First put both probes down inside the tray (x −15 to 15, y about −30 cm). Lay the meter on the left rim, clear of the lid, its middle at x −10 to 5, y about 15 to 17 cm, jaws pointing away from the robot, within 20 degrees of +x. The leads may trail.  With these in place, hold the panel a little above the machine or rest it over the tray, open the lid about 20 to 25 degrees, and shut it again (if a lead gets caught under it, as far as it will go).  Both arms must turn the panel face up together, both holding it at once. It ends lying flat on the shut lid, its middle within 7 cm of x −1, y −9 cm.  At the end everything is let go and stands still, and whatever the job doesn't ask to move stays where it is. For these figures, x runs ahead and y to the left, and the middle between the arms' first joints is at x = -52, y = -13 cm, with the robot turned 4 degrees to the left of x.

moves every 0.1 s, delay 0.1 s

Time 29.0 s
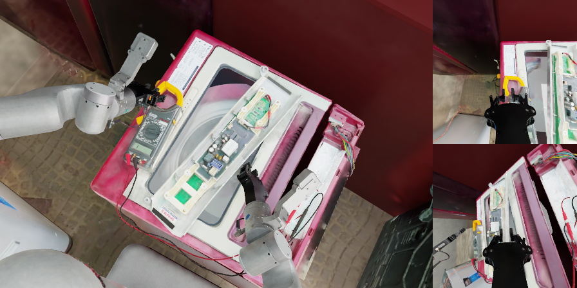C572 R518767320495562578560564452020e544745193 L459762367527581553589499455018e364698315

L498505501
L498506501
L498508500
L498508500
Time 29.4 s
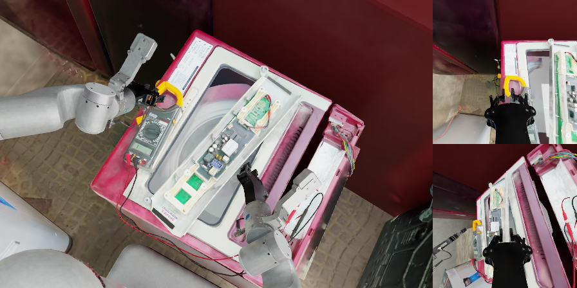C572 R518767320495562578560564452020e544745193 L459764367527581553589499455018e364698315

L499505500
L499503500
hold
hold
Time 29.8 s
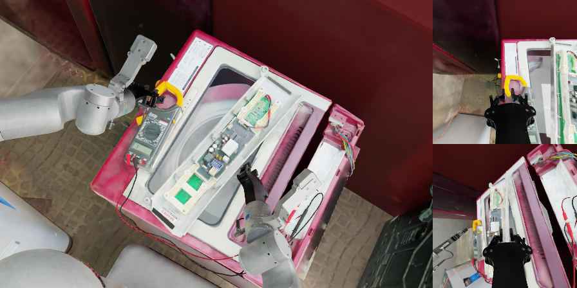C572 R518767320495562578560564453020e544745193 L458765367527581552589499455018e364699315

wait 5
L501503501500500500521
L501506502500500500521
L502514503500500501514
L502518504
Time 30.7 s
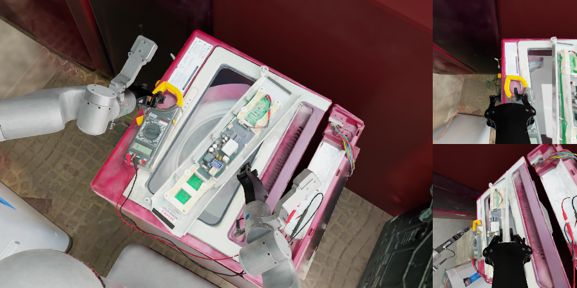C572 R518767320495562578560564453020e544745193 L458767368527581553589499455037e365699315

L502514501
L501511502
L502511502
L501512502
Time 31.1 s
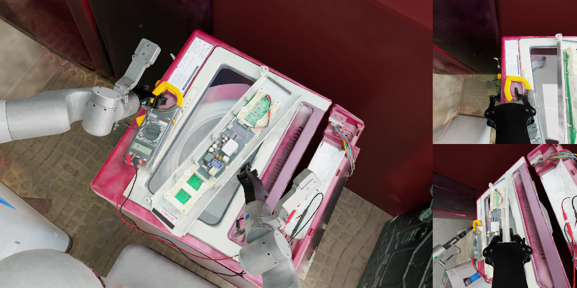C572 R518767320495562578560564453020e544745193 L459773369526581553589500455038e367701315

L501510501
L501507501
L501506500
L501506501
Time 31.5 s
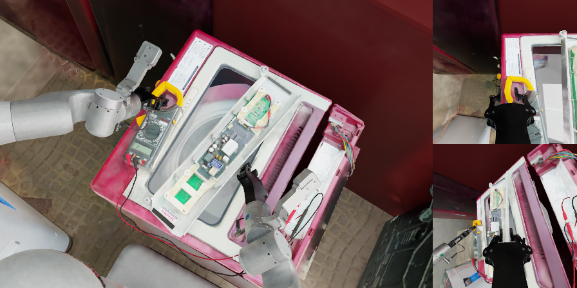C572 R518767320495562578560564453020e544745193 L459776370526581553589500455038e368702316

L501507501
L501505501
L501503500
L501503500
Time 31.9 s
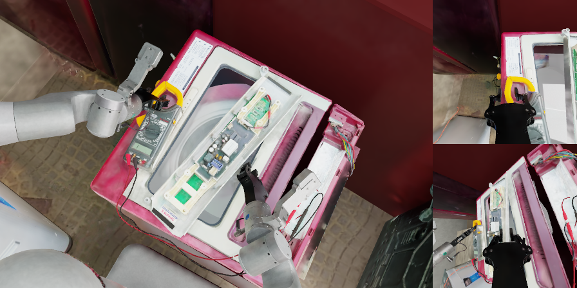C572 R518767320495562578560564453020e544745193 L459778370526581553589500455038e368703316

L501502500
hold
hold
hold
L501500499500500500463
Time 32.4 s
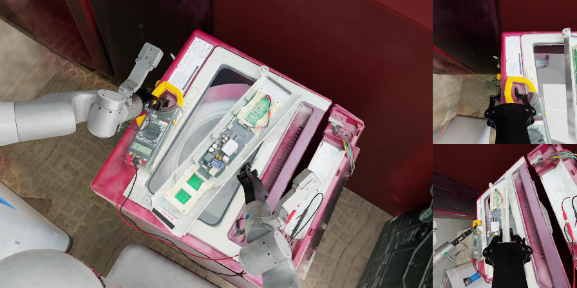C572 R518767320495562578560564453020e544745193 L459779371526581553589500455038e368703316

L500500499500500500463
L500500499500500500475
L500500499500500500476
L500500499500500500476
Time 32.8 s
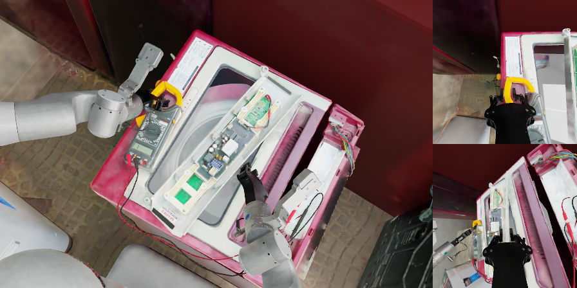C572 R518767320495562578560564453020e544745193 L460779371526581553589500455025e369703316

L500500500500500500476
L500497500
L500494500
R500503502 L499487502
R499506503 L499481504
R498511506 L495479509501501499490
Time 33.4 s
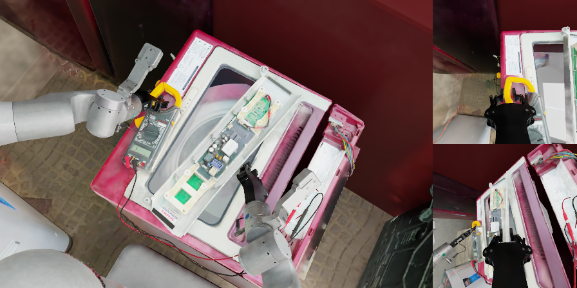C572 R518767320496562578560564453020e544745194 L459777370526582552589500455025e368703316

R496515509 L491481512501502499490
R496517511 L485487517501503499490
R495517511 L484493519501503499490
R497510506 L487496514
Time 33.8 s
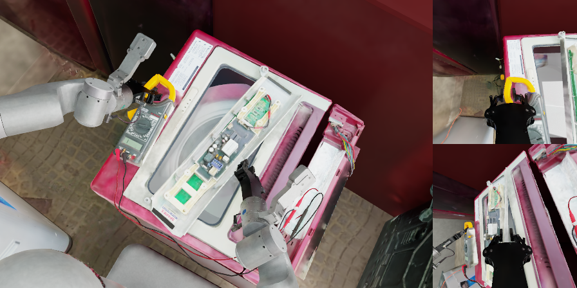C572 R517773324496562578560564453020e542747196 L455773373529582550587500451025e364700314

R498509505 L491502510501501500490
R499509505 L493506509
R498508504 L492506508
R498505503 L496506504500500500490
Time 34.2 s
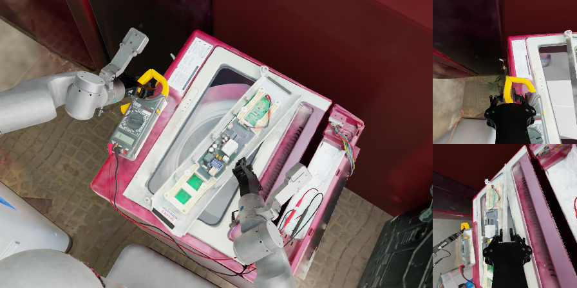C572 R516777326496562578560564453020e541748198 L451774377529581550586500449025e362700313

R499505503 L499507503
R499505503 L498508503
R500504502 L499507502
R500503501 L499504501
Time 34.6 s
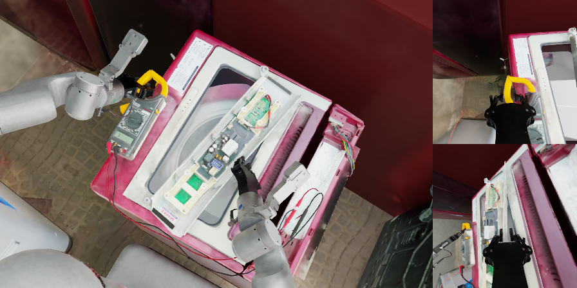C572 R515778327495562578560564453020e540748198 L450777378530581550586500449025e362700313

R500502501 L499504501
R500503501 L500505501
R500503501 L500506501
R500502500 L500504501
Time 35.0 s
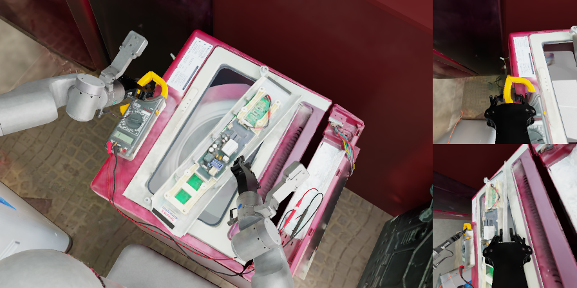C572 R515779328495562578560564453020e540749199 L450779378530581550586500449025e362701313

R501502500 L500503501
R501502500 L500502501
R501502500
R500502500
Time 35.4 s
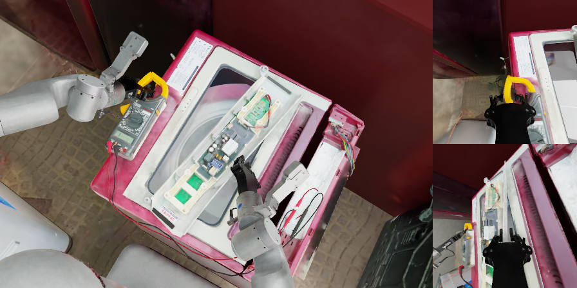C572 R515779328495562579560565453020e540749199 L450780378530581550586500449025e362701313

R500502500
R500502499
R500502499
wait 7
R500502499499500500480 L499501500500500500514
R500502499499500500480 L499501500500500500511
R501502498499500499487 L499501500500500500510
R501502499499500499487
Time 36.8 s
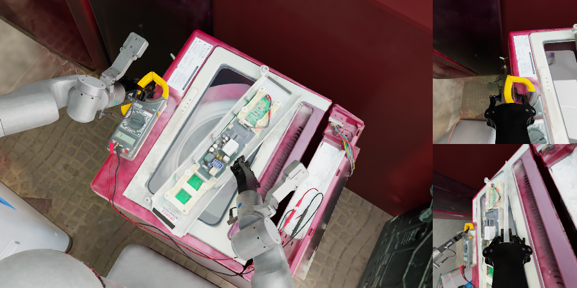C572 R515779328495561579560565453014e539749199 L450780378530581550586500449034e362701313

R501502499499500499487
R501502499
R501502499
R501499498 L500496500
R502496498 L499492499
